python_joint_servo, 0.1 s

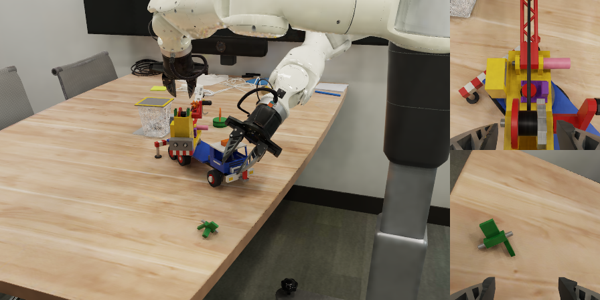R joints -25 -65 -11 -104 36 23 -5, 360 182 114, 30 78 -55, 90 -4 44, 34. L joints -6 -67 15 -61 -60 37 -47, 567 6 217, 15 -49 -86, -96 -28 -1, 36. Camera 47 1043 529, 33 -86 -38, -93 -36 -1
right.servo_j([-0.434, -1.132, -0.195, -1.814, 0.628, 0.395, -0.082])
right.gripper.move(0.034)
left.servo_j([-0.102, -1.167, 0.270, -1.061, -1.053, 0.640, -0.821])
left.gripper.move(0.036)

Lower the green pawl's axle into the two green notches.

right.servo_j([-0.413, -1.270, -0.293, -1.663, 0.464, 0.303, -0.040])
left.gripper.move(0.035)
